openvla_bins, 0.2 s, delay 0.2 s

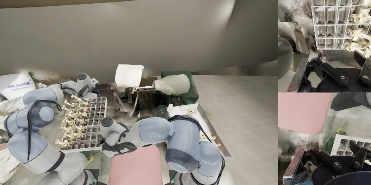R -238 389 956, -17 65 74, -94 12 -32, 88. L -441 28 1216, -7 42 90, -99 4 -10, 88. Camera 1672, 1 -64 -77

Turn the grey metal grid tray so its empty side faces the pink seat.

128 128 128 128 128 128 255 128 128 128 128 128 128 253
